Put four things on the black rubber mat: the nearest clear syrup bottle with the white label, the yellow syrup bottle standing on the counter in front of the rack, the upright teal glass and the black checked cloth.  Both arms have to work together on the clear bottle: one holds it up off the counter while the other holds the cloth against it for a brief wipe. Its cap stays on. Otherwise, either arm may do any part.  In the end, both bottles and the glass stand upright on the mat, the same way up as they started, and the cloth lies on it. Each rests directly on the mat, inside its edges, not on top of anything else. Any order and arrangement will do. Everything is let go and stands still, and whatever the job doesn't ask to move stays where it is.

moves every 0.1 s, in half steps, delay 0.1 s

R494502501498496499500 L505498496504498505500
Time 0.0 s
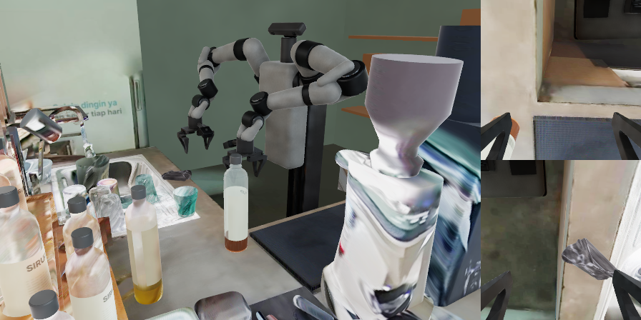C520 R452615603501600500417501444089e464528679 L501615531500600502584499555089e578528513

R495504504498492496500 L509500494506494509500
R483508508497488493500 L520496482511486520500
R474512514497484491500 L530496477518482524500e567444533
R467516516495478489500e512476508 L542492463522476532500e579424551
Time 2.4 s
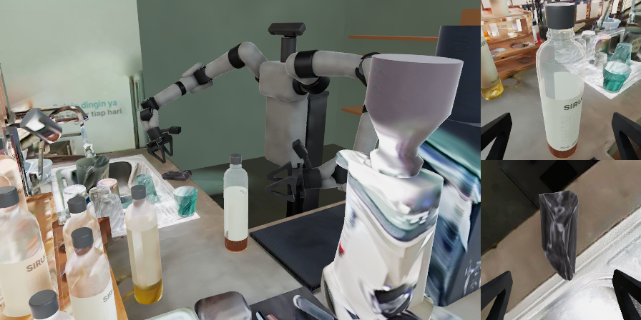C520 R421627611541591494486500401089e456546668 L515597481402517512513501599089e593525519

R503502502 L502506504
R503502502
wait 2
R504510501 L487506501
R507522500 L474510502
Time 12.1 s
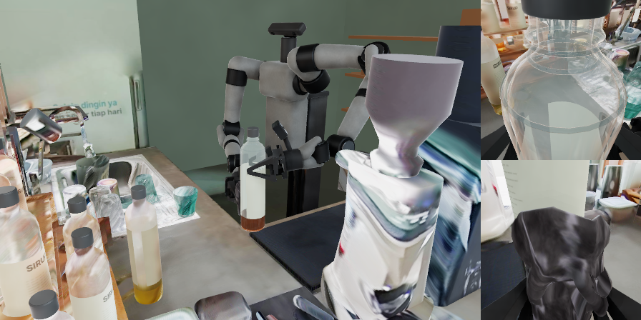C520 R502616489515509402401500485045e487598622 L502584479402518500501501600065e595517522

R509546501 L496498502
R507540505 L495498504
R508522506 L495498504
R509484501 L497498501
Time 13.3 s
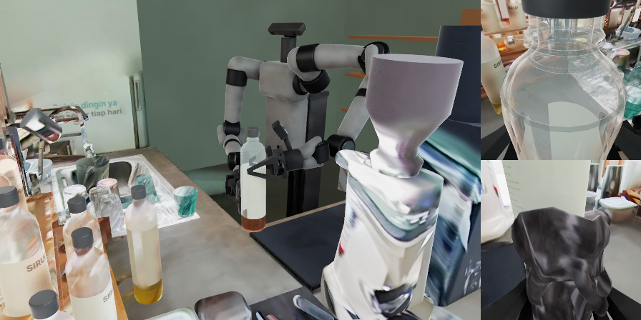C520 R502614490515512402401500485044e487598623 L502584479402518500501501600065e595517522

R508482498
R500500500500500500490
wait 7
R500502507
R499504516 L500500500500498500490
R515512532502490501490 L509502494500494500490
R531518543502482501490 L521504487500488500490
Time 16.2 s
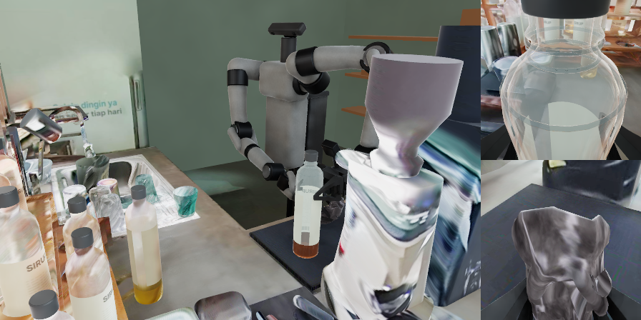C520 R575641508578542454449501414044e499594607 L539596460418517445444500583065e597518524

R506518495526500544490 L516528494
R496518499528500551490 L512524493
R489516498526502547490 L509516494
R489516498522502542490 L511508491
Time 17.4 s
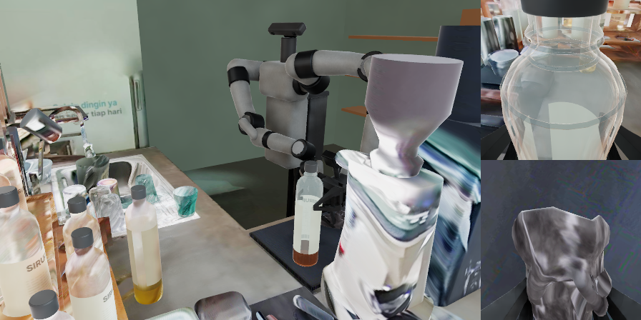C520 R576644507548583471449499414044e508583592 L539601460418516446445500584065e595523521

R498508506 L505500496
R498506506 L504500498
R498504503 L504502498
R498506503
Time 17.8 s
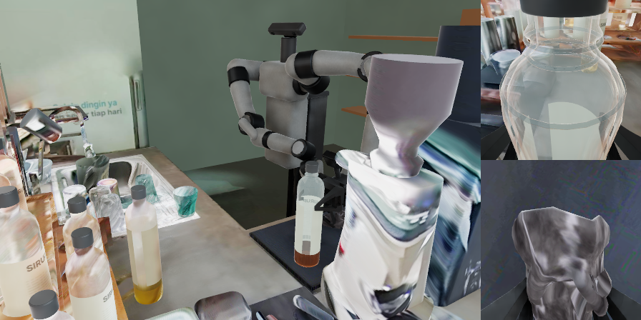C520 R576644507548583471449499414044e508584592 L539601460418517445445500583065e595523521

R499504502
hold
hold
R499502502500500500540 L503500499500500500526
R499502502500500500540 L503500499500500500526
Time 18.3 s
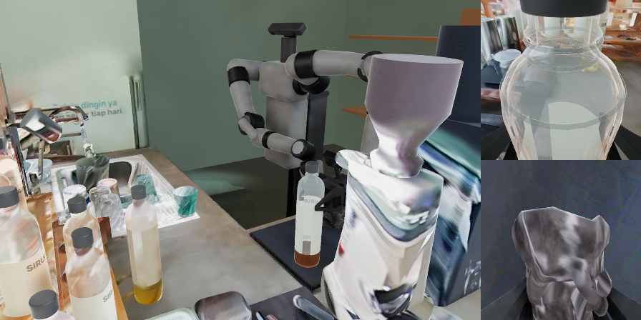C520 R576644508548583471449500414047e508584592 L539601460418517445444500583066e595523521

R500502500500500500540 L502500501500500500524
R502492494498500499522 L497504505502500501506
R503492495498500499507 L497504505
R502494497 L497504505
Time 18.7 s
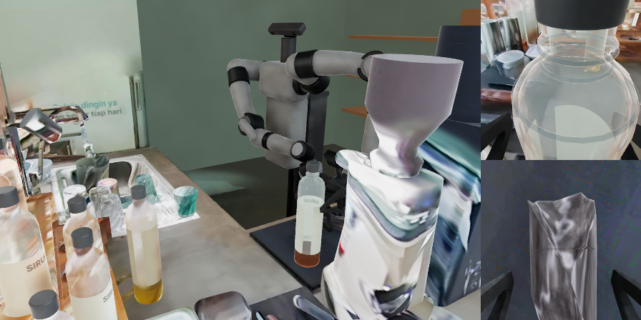C520 R575646509548583472449500414088e508584593 L540601459419516444444501583089e595523521

R502494497 L499504504
R501496496 L499504504
hold
R491488503499502497500 L507498507
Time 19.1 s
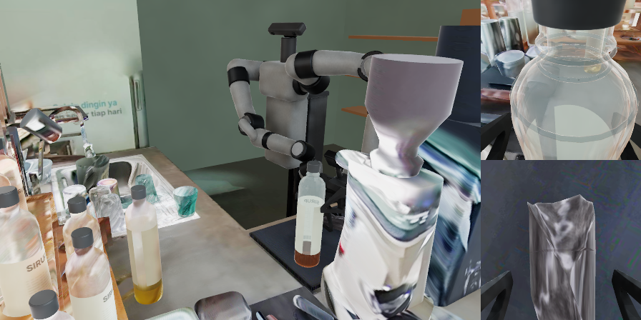C520 R575645508548583471449500414088e507585593 L540601459419516444444501583089e595523522

R481482514498502496500 L515494513501500498500
R459464525494504491500 L531490529503500495500
R439458536493508488500 L546482539506502492500
R410458540491514489500 L538472558504510491500
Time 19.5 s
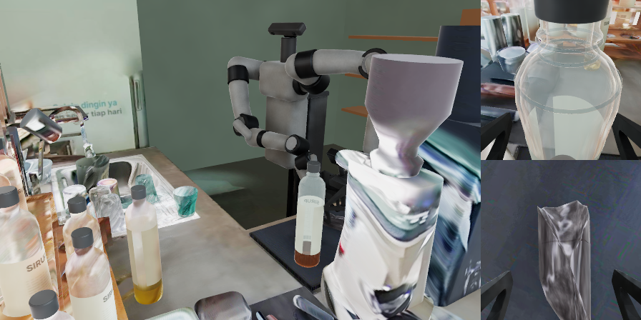C520 R570636511554577467446501416088e499587600 L546600463420520444442499582089e597519524

R398460547491516489500 L523466569503518492500
R385470548493522493500 L494470588502528494500
R382478545493526495500 L474472598501534496500
R381482543495528497500 L446476594499536497500
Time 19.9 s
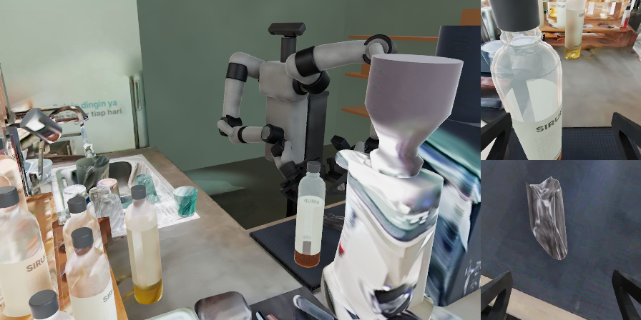C520 R550627519554570454435500424088e485591616 L546595480413525458457500590089e600511530

R380482541496528495500 L435480581499534497500
R381482540495528494500 L417486547500524500500
R383482541495528494500e477506598 L407488516498516503500
R387482542495530494500 L388490487494508508500
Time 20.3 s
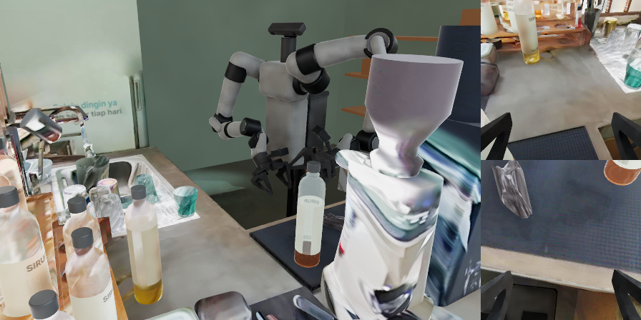C520 R526622526546566441422499438088e477592634 L532592490407525473472500596089e600509531

R390482544495528494500 L377498479496506509500
R392492548492528494500 L373500469498502511500
R390498548491530496500 L379500461497498508500
R395514554492530494500 L388504448498492506500
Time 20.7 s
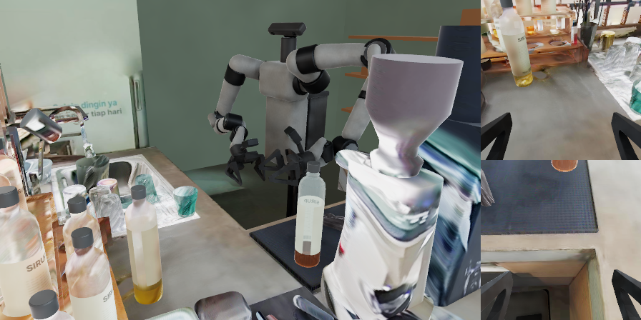C520 R503618534535560428411499455088e475591652 L508592485405519474474501596089e596518524

R397520556489530495500e502478593 L393500437499488504500
R397526558489530495500e500470589 L397500427501484503500
R393528560491530496500 L400500422499480502500
R393524558489530498500 L403502419499478502500
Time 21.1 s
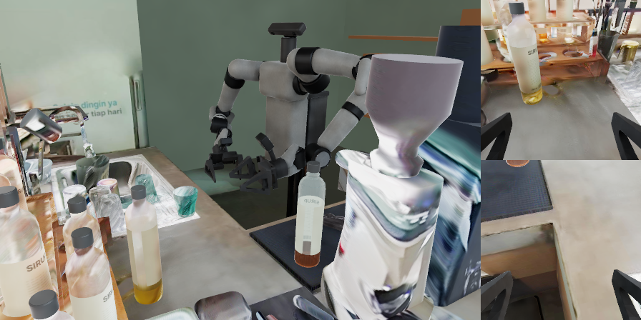C520 R480622544520552417403499475088e477588669 L489593470409517463463501593089e587529516

R402526559489530495500 L402504421499480502500
R410532550491532496500e506476545 L400502420500480500500
R416538542492536497500e504484529 L401502418502478501500
R432544529495536497500 L409500431501480503500
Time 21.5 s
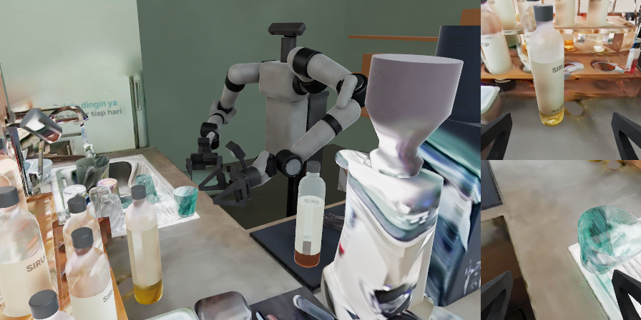C520 R462626553502545411400500498088e479586678 L471594452416517449449501586089e575541511

R448538516496536499500 L420500443501484503500
R472534505497528498500 L443502463500490500500
R485522497497520498500 L458496473498492499500
R491510499499510502500e502506494 L476494489
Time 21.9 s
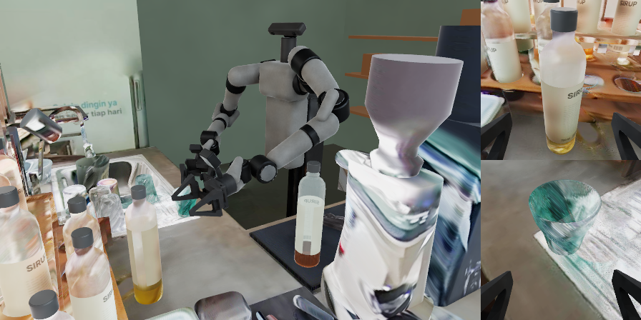C520 R454632555485543411401501517088e482588679 L460595443420517442441499581089e564549510

R496504499e494496498 L489492495
L497492498
R493502503 L497492498
R495502504 L497492498
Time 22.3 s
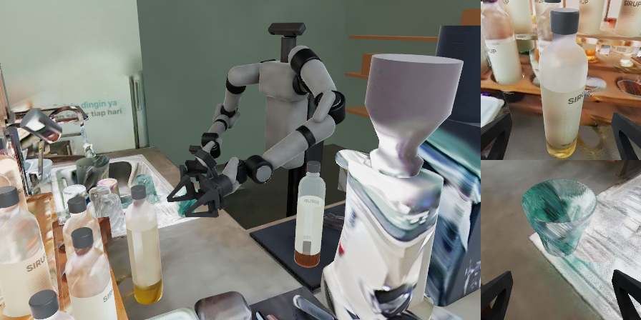C520 R454632554483542411402501519088e483589678 L459595442421517441440499580089e562550510

R495502504 L497494498
R496502502 L498496499
hold
hold
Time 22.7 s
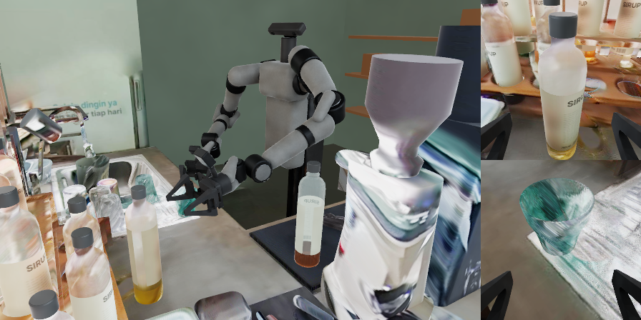C520 R453633555483542411402500519088e483590677 L459594442421516441440500580089e560550510

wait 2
R499506487 L488502492
R498512474 L479504485
R496520449 L455510474
R494522431 L437514469
R494524421 L428516468
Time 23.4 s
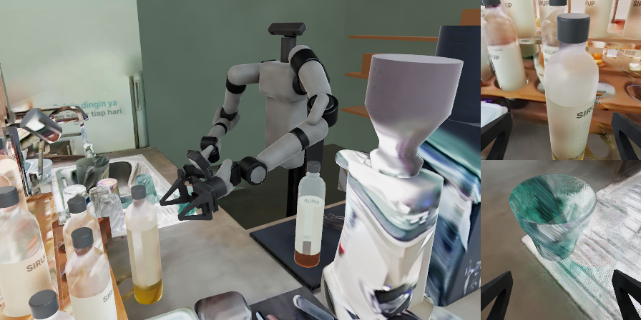C520 R452638547481543412402499521088e483594670 L454595434423516439438502578089e552553512

R495520419 L425518475503506502500
R496518432 L432516483503506502500
R498514443 L441508491503506502500
R501506467 L458510505503506502500
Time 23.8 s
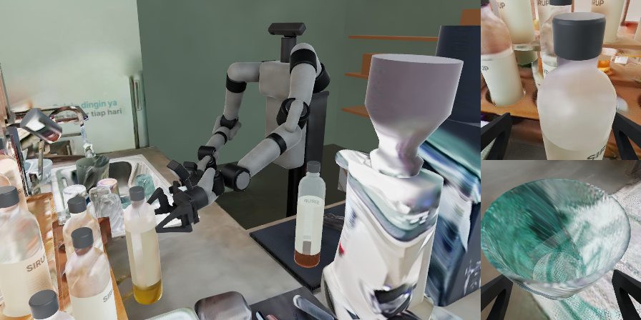C520 R450643535481543412402499521088e484599658 L444596426422515439438502579089e534557518

R502502479 L468514512504504501500e473528518
R502500482 L473516508
R501504488499498497460 L489524505503504499460
R504498491498498499460 L492528516503504499460
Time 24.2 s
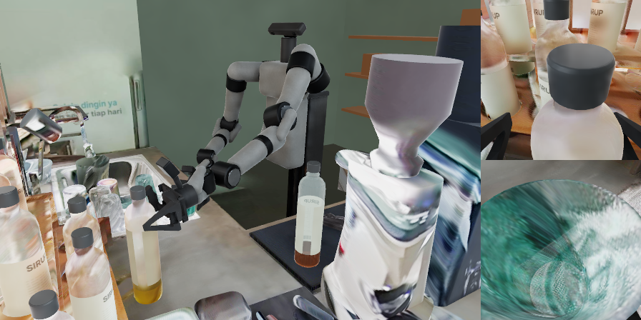C520 R450644532481543412402500521076e484600655 L440594424422514439438502579076e527560521

R503496495498498499460 L494524515504504498460
R502496497498498499460 L498518511503502499460
R502496497498498499460 L500518507504502501460
R502496497500498500460 L499518509503502499460
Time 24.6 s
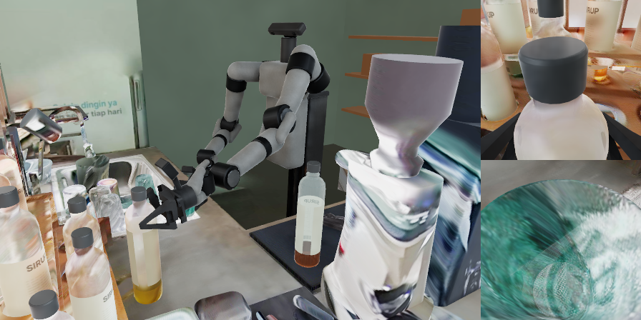C520 R450644532482543412402500520070e484600654 L439595426421514440440502580067e527561521

R502486497 L500510510
R501474498 L503498509
R499454497 L509472504
R499432494 L518450495
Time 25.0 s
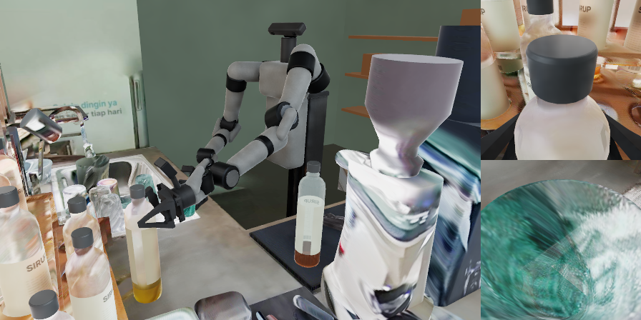C520 R451641532483544412402501519070e483599655 L438595429420516442441500581066e530559519

R495440497 L517442490
R497452498 L513442487
R497478501 L508448484495498504490
R498486499 L499452487494498505490
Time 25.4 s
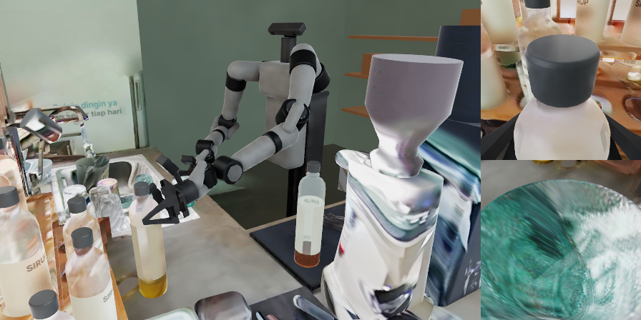C520 R451633531484544411402501518070e482598656 L440595431421521442441500581065e536557516

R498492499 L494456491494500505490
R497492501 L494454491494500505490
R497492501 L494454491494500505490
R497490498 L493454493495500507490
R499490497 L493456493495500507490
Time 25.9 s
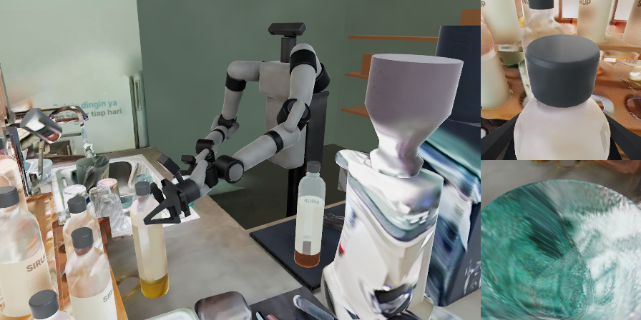C520 R450633532483544412402500519070e481598656 L440593430421520442441500581065e537557516

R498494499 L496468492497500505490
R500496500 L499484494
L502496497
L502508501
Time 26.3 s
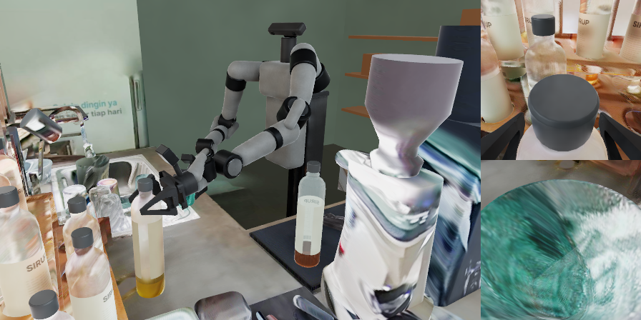C520 R450633532483543411402500519070e481598656 L438585429420515442441500581049e537555516

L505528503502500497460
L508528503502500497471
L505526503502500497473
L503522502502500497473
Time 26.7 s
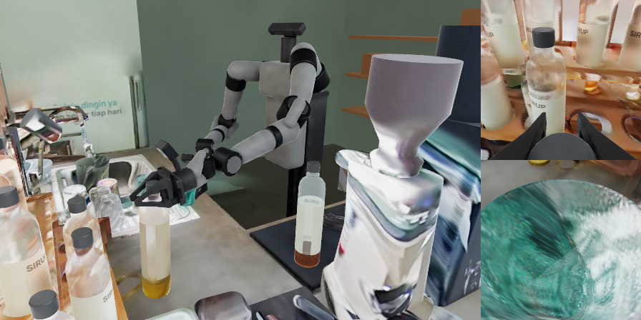C520 R450633532483543412402500519070e481598656 L438585429420514442441500581027e537555516

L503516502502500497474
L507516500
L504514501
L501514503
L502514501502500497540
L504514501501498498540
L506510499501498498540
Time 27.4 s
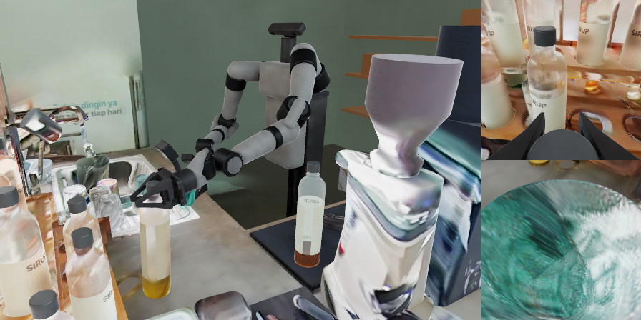C520 R450633532483543412402500519070e481598656 L439586428420515441441500580050e537555516

L498504503500500500539
L497506505500500500525
L498504503500500500513
L497506505
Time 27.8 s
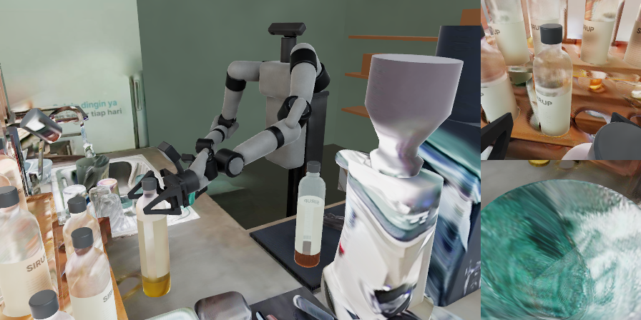C520 R450633532483543412402500519070e481598656 L440586427421515441440500580088e537555515

L497506505
L497506505
L497506505
L499514509
L505522511
L514542519
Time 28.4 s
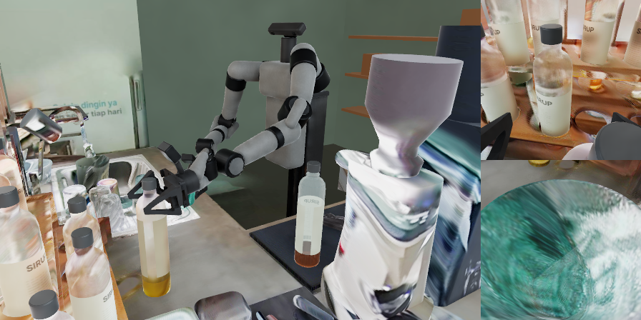C520 R450633532483543412402500519070e481598656 L441585428421513441440501580088e538556515

L523562523
L528584526503502495500
L533604530506500492500
L533612530510500490500
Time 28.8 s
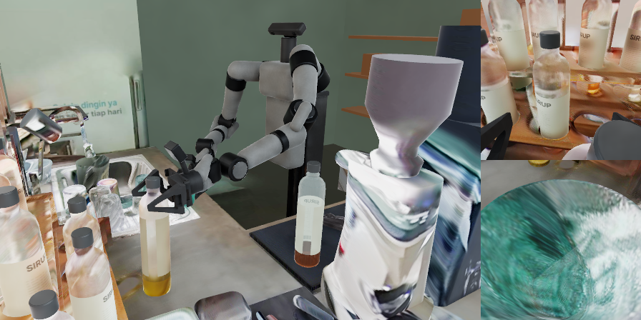C520 R450633532483543412402500519070e481598656 L443584430420506440440501580088e542558514

L529620529512500486500
L524620529512502482500
L519620530514502480500
L519620530515502481500
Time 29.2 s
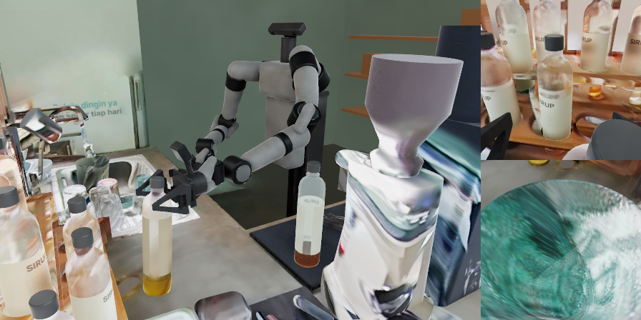C520 R450633532483543412402500519070e481598656 L445584430420504440440501580088e544559514

L517620528515502481500
L517620528515502481500
L517620528515502481500
L517620528514500480500
L517620528515500481500
L513608523515502481500
L510598521515502481500
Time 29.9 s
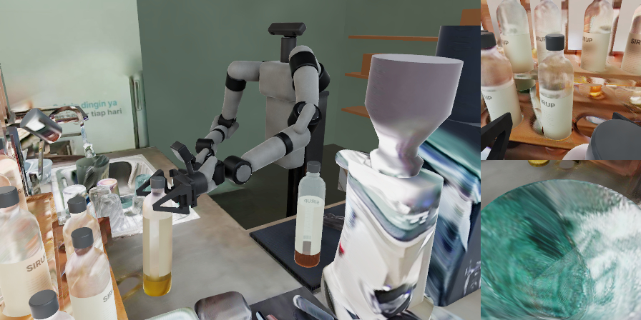C520 R450633532483543412402500519070e481598656 L445584429420504440440501580088e544558514

L505576511515502481500
L501554503514502483500
L496534499512502486500
L493514495508502491500
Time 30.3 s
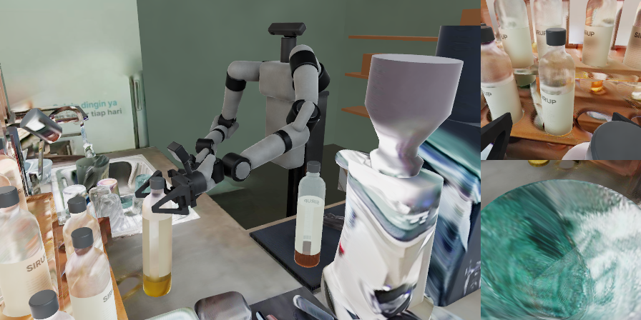C520 R450633532483543412402500519070e481598656 L444585428421511440440501580088e543557514

L491502499505502493500
L490492500
L489478505
L487466508
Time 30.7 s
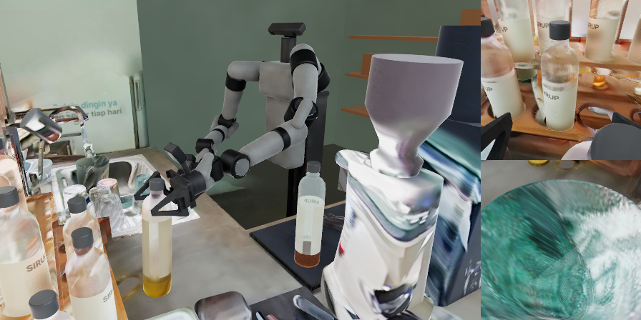C520 R450633532483543412402500519070e481598656 L444586427421516440440500580088e542555514

L488462511
L489456505
L496456495
L496464495
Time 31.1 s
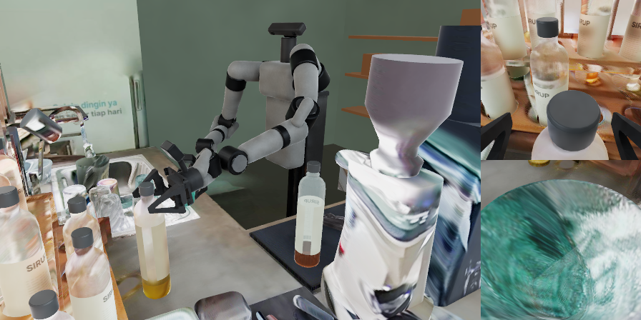C520 R450633532483543412402500519070e481598656 L443586430421518442441500581088e543555513

L492466497
L491468499
L491466499
L493470500
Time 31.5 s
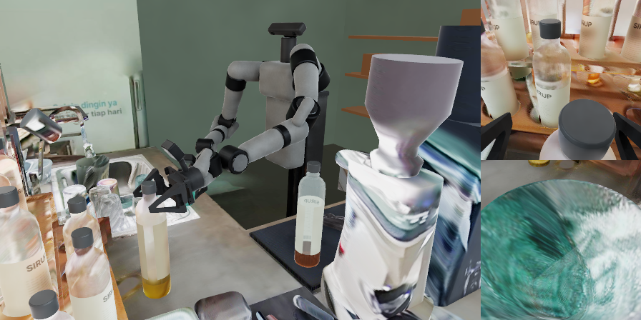C520 R450633532483543412402500519070e481598656 L442584429420517442441500581088e543554513

L496480499
L499492497
L501500498
hold
